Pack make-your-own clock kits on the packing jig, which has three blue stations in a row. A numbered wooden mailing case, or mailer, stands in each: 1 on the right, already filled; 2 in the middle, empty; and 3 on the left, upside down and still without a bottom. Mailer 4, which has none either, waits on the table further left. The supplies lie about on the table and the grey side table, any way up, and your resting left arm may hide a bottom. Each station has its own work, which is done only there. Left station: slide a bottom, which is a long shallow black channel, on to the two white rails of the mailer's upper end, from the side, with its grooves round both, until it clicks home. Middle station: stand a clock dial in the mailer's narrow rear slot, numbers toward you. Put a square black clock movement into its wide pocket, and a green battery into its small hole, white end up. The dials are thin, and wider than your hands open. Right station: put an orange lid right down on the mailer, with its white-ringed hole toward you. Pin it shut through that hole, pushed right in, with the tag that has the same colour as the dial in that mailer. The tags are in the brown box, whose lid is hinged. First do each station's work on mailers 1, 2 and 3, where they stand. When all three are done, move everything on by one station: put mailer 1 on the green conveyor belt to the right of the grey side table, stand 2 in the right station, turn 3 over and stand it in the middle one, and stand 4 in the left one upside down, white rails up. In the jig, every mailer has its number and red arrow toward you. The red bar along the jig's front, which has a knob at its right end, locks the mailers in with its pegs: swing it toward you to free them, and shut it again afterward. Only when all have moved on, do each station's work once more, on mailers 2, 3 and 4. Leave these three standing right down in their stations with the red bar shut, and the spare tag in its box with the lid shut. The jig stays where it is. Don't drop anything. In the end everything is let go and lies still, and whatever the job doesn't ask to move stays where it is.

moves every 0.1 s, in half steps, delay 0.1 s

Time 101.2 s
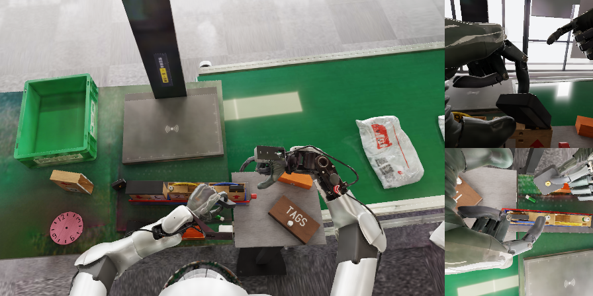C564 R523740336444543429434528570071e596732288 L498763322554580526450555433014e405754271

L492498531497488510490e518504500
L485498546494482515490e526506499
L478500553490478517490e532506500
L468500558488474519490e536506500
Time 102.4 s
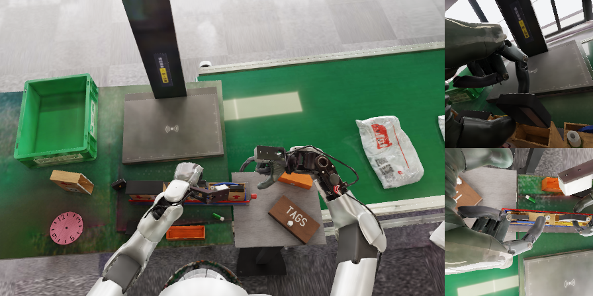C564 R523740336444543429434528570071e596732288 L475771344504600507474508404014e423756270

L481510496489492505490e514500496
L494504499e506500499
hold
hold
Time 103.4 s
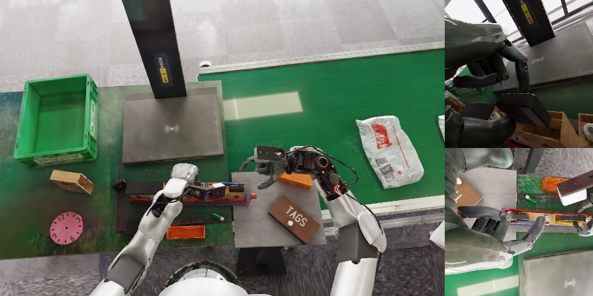C564 R523740336444543429434528570071e596732288 L471777344500600500479500402014e426757268

L500506500
hold
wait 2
L502502500498496502490
L504506498496494502490
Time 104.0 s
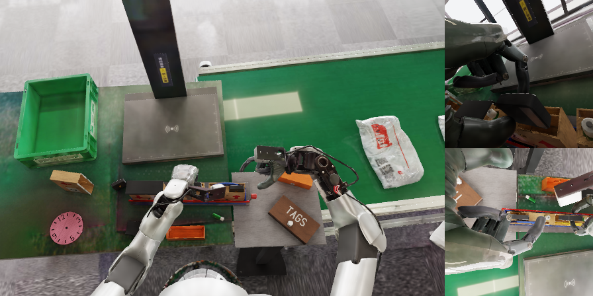C564 R523740336444543429434528570071e596732288 L471779344500600500479500402014e427757268

L504508498
L500510500
L498510500e513504490
L500508498e515504490
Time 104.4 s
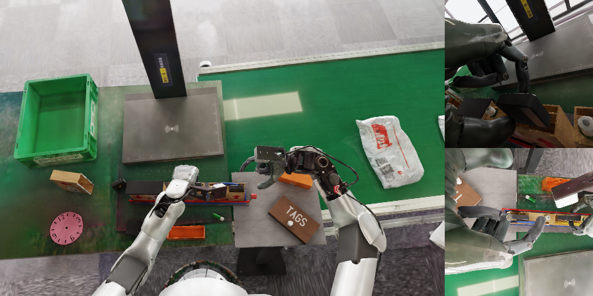C564 R523740336444543429434528570071e596732288 L471780344499600499481498402014e428757267

L504510496
L500510498
L498512500
L498508500
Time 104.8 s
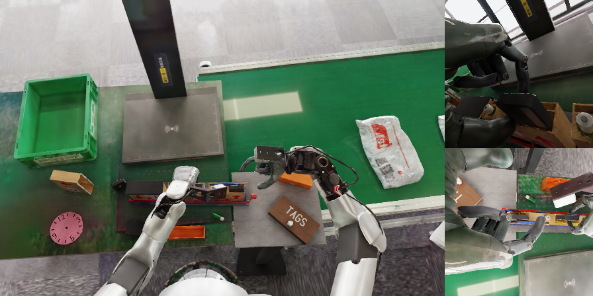C564 R523740336444543429434528570072e596732288 L472781344500600498481498402014e430758266

L498506500
hold
hold
hold
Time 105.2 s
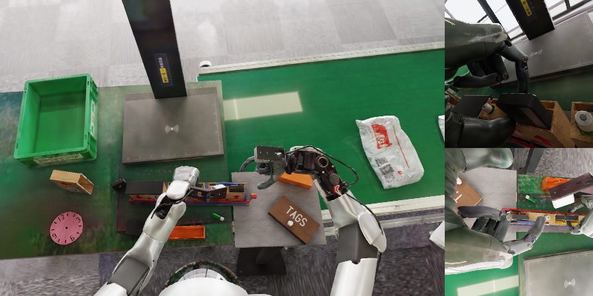C564 R523740336444543429434528570072e596732288 L472782344500600498481498402014e430758266

hold
L498504500
L498508500
L498510500
L500512498
L500512498
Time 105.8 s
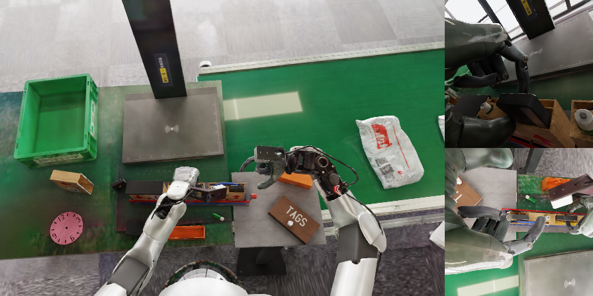C564 R523740336444543429434528570072e596732288 L472783344499600498481498402014e429758266

L500508500
L498508500
L500508500
L500510500e507502493
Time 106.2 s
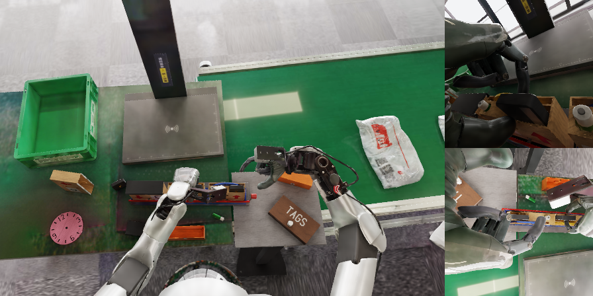C564 R523740336444543429434528570072e596732288 L471785344499600498481498402014e429758266

L500510500
L504506498
hold
hold
